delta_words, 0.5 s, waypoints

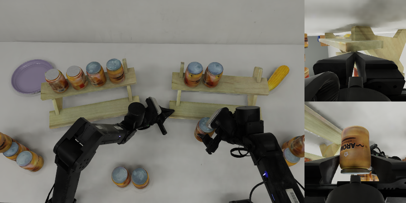R 179 731 280, -51 73 45, -66 0 -75, 65. L 72 839 397, 88 26 40, -41 -1 91, 0. Camera 892, -1 88 47, 100 1 0

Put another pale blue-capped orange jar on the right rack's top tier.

R right 89 up 48 away 99 tipaway 1 cw 9 tipleft 1 close 21 L left 2 down 12 near 2 tipnear 2 tipleft 2
